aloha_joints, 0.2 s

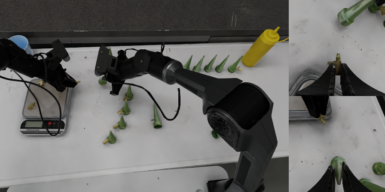R joints 34 117 -80 39 28 -76, 385 48 97, 29 56 -77, 96 -20 21, 10. L joints 0 113 -72 -42 60 79, 379 165 71, 5 -57 -82, -86 -44 26, 7. Camera 2 5 718, 44 -11 -89, -8 -99 9
[0.000, 1.977, -1.259, -0.741, 1.043, 1.380, 0.07, 0.595, 2.045, -1.404, 0.672, 0.497, -1.325, 0.10]

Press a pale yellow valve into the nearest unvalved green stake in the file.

[-0.027, 1.997, -1.289, -0.747, 1.049, 1.372, 0.00, 0.620, 2.054, -1.393, 0.832, 0.441, -1.593, 0.00]
